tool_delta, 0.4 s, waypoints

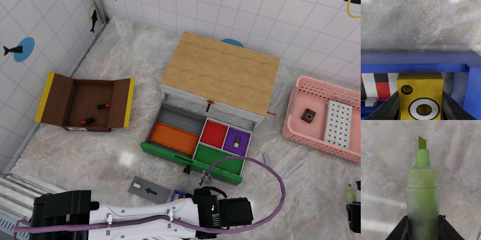R 469 672 16, 15 94 30, 99 -13 -10, 24. L 53 711 12, 4 100 6, 93 -1 -36, 33. Camera 753, 0 92 38, 100 0 0

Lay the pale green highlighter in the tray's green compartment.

R500500500500500500489 L499495515504499499488
